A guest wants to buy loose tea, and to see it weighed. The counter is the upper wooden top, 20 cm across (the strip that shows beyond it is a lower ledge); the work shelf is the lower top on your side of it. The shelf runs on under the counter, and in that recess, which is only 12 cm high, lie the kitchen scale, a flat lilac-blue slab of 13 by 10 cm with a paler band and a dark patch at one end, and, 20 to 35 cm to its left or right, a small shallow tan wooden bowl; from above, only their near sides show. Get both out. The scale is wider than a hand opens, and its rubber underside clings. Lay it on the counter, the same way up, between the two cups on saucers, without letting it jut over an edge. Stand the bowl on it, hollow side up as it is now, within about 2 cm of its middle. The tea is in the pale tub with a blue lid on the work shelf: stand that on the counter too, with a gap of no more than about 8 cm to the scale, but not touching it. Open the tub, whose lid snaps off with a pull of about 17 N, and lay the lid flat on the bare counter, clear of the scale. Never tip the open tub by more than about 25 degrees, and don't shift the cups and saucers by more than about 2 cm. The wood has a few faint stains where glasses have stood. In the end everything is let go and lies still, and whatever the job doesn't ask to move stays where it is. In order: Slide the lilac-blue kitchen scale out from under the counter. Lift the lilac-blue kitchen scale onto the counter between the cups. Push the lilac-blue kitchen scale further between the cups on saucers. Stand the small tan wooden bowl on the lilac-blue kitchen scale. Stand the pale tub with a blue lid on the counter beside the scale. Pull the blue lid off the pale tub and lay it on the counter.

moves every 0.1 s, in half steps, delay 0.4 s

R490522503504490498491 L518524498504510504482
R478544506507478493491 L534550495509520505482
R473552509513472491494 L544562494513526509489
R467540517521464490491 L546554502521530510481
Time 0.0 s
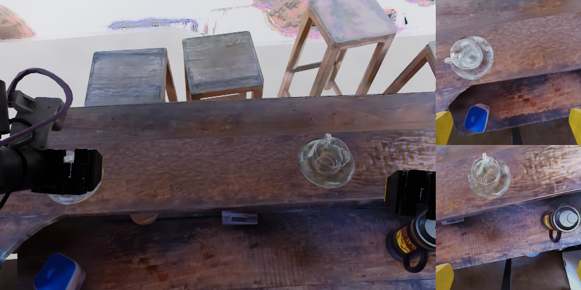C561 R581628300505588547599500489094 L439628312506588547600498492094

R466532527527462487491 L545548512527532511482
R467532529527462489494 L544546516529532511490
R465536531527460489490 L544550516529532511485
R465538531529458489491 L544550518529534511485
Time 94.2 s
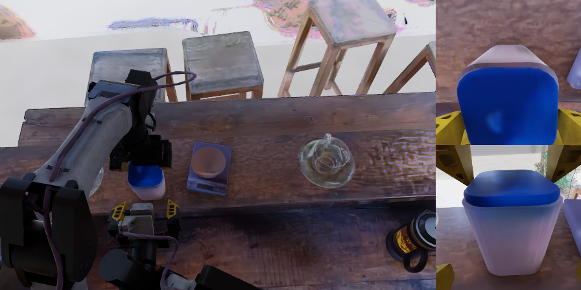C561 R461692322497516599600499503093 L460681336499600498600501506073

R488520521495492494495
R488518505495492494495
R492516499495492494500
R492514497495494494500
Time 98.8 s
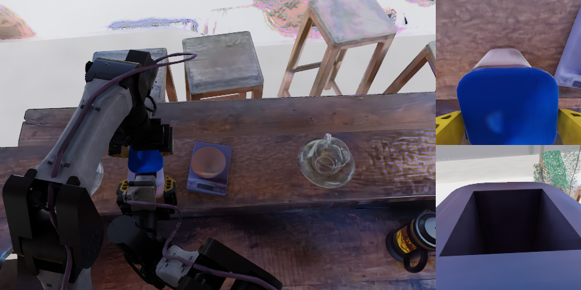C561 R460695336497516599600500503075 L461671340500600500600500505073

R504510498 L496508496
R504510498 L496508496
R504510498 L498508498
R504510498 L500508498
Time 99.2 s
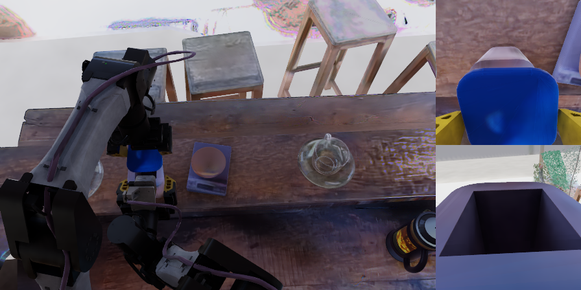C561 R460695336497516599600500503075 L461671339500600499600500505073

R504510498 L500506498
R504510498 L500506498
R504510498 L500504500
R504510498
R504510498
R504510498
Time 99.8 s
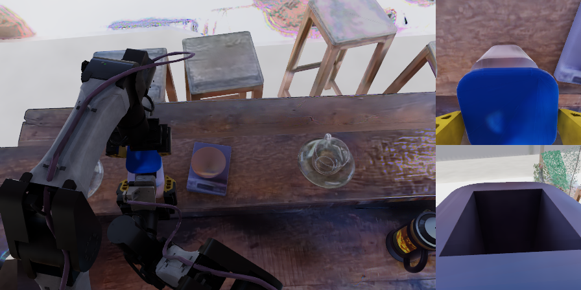C561 R460695336497516599600500503075 L461671339500600498600500505073

R504504498498502496514
R504498498498502496510
R504496498498502498517
R497464506507502509509
R497462506507502507506
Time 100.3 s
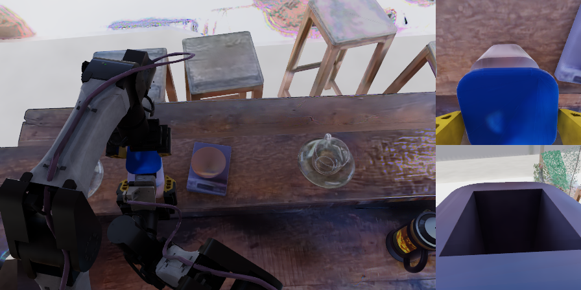C561 R460696336497516599600500503077 L461671339500600498600500505073

R497462506507502505500
R497462506507502505500
R497462508507502505500
R497462506507502505500
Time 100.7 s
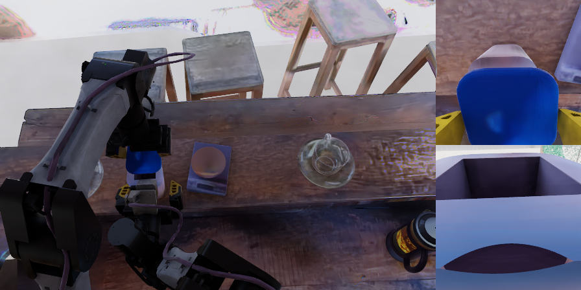C561 R461700335497520598600497503093 L461671339500600498600500505073

R497462506507502505500
R498458478507502505500
R499456448507502505500
R498456436507502507500
R512452433501502510500
R533446441495504515500
R542442458496508518500
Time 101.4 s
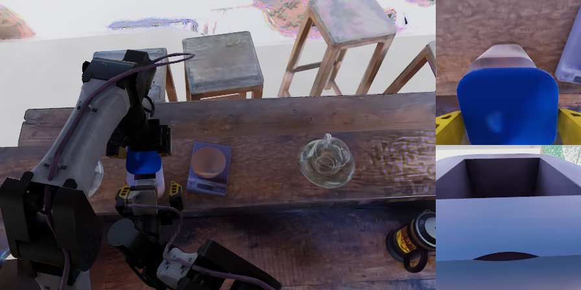C561 R461700333497521598600494504093 L461672339500600498600500505073

R551442469490508523500
R562454476484508524500
R574466471476506518500
R547468484484504520500
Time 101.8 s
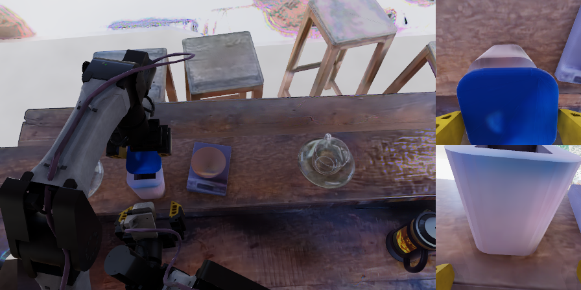C561 R465699318495527596599487509093 L461672339500600498600500505073

R545472486482504520500 L530504501
R555478485478504518500 L560506502
R574480477471504517500 L585508502502498498490
R551472489480504520500 L572506497
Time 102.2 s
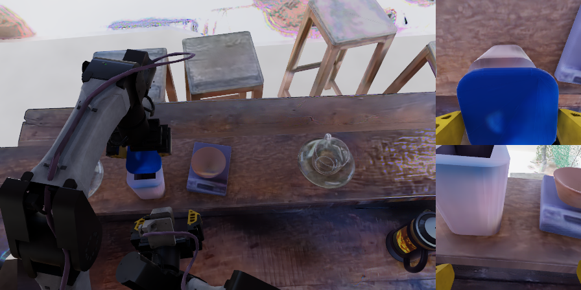C561 R476695312495537593599488510093 L461672339500600498600500505073

R547472487482504520500 L570506497
R553478485479502516500 L572506501502494498490
R570478477475502512500 L583508504504492498490
R547472489483504516500 L566510498
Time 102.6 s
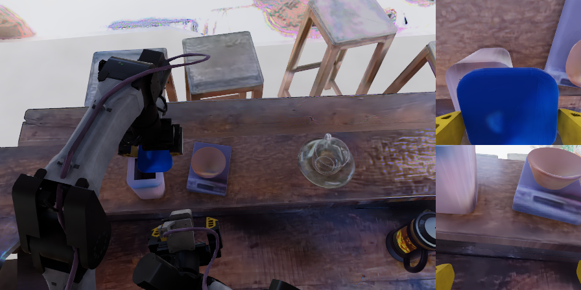C561 R485694308495548588599488512093 L469673339500600498600500503073

R545470492488504517500 L570510495502494498490
R553476487487504515500 L572512499504492496490
R573474483487506513500 L584514500504492496490
R550470493493506513500 L568512498504494496490
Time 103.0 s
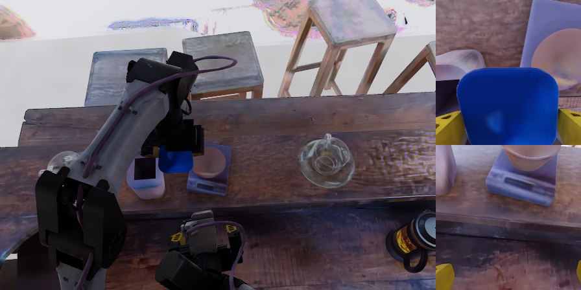C561 R497692303494560580598490514093 L482674339501600499600499502073

R546466494495504513500 L572516497504494496490
R554470493493502511500 L574516497505494493490
R573468487491502509500 L587520502507494493490
R550468495497502510500 L568518502505494493490
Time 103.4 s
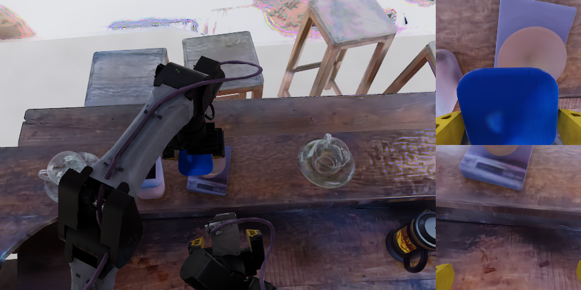C561 R507690299494566575599493514093 L492676339502600501600498503073

R548470493495500509500 L574520499505494493490
R555476491493498507500 L574522499505494493490
R573470487491500507500 L587526502507494493490
R552472493495500507500 L568522500505494493490
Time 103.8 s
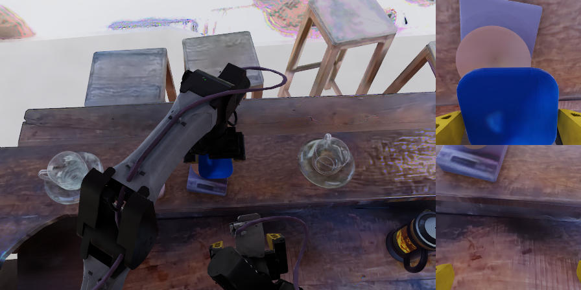C561 R518687297494570571599495514093 L503678339504600503600496502073

R547474489494498505500 L570528497505494493490
R555480487490496503500 L568532498505494493490
R573474483490498505500 L581538502505494493490
R551474489495498507500 L564532502504494496490
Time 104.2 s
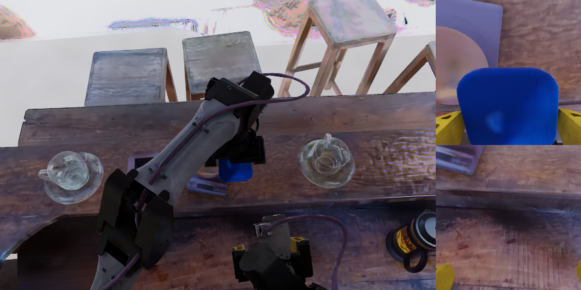C561 R529684294493573568599496514093 L514682338506600505600494502073

R547480485492494505500 L552536499504494496490
R551484483488492503500 L534538497504494498490
R571476485488496503500 L532546501504494498490
R546470494497494506500 L522544500
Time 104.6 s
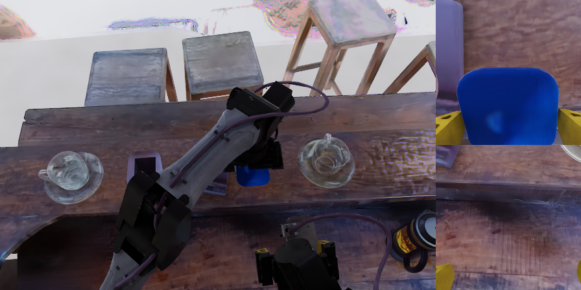C561 R540681291494577564599497513093 L524688338508599507600491503073

R542468496499490506500 L516552496
R546464498503488506500 L509554493
R566460500503492506500 L506558495
R543458506509490505500 L506544497
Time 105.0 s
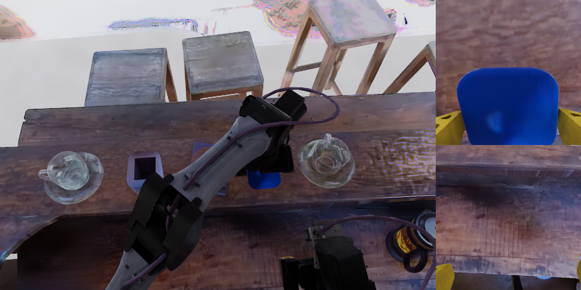C561 R550682287496583556599497512093 L528691338510599508599490504073

R539462508506484503500 L508534499
R547464508506484503500 L506528499
R573466505504490502500 L504530496
R551468511508488501500 L501528494
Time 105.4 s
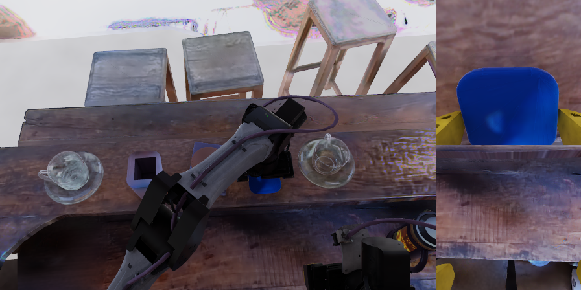C561 R563681283496586550599499510093 L529698338509599507599490504073

R520470516512484501500 L501524492
R496470522514484501500 L503516494
R498468524514492501500 L501516494500498502514
R502468526514498499500 L501516492498498502514
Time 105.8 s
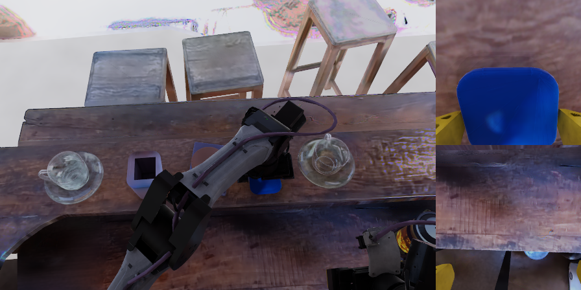C561 R573681280494589546599501511093 L529701338510599508599489504073

R507466527516500498500 L501516492498498502511
R506474524514502499500 L501512492
R506484518510502501500 L499510494
R503490512506502499500 L500508496
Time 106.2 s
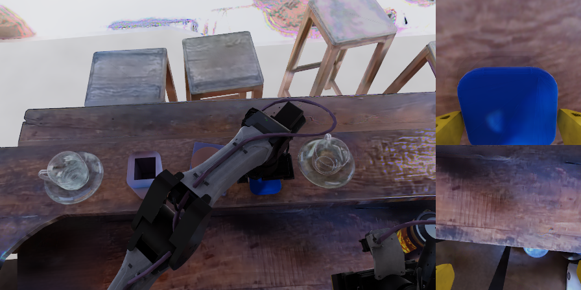C561 R572681280490589545598502518093 L530701339511599509599489504086

R505492508
R505496506
L498470502
L498440500
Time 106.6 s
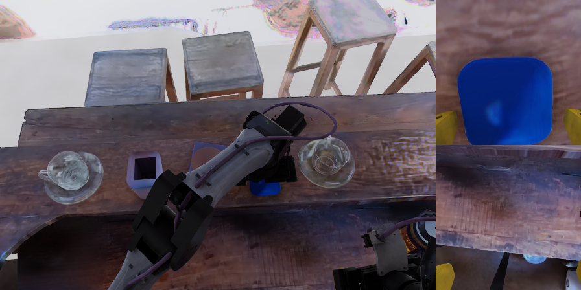C561 R572678282489587549598502519093 L530703337510599508599490505086

L498436502
L489422495504500500500
L474418480
L474424480
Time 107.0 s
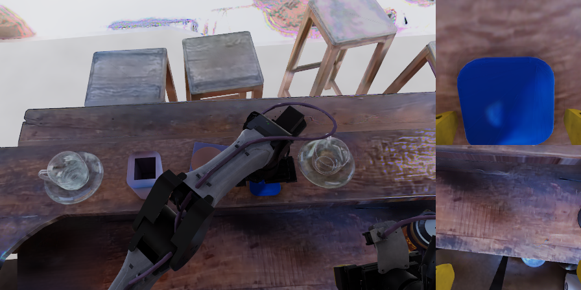C561 R572677283490586550598501519093 L530701337509599508599490505086

L459420470508502499500
L444428463514502499500
L427438453518504498500
L456440480520504494500
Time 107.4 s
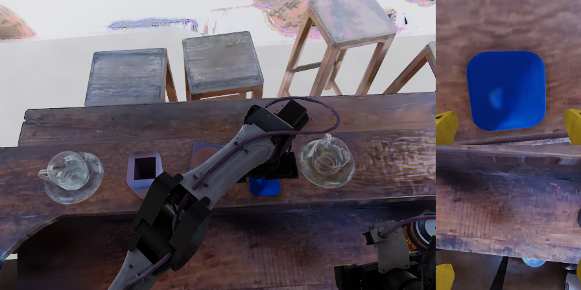C561 R572677283490586550598501518093 L528696336507600506600492506086

L465444491523506490500
L463450489525506490500
L441456469522506494500
L458452484520506494500
